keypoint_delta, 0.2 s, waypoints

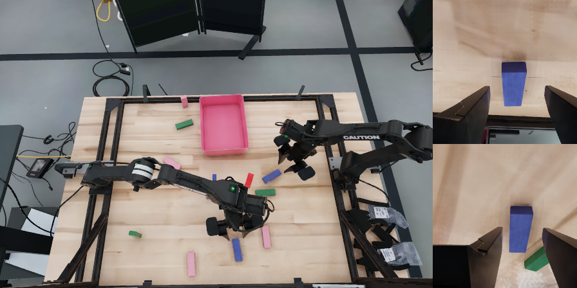R 239 984 360, -36 91 -20, 50 0 -87, 33. L 56 992 110, 9 86 -50, 99 -1 16, 45. Camera 1036, -1 91 42, 100 1 0

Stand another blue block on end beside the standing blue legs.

R499500501504500495499500503 L503526483497502500497501501
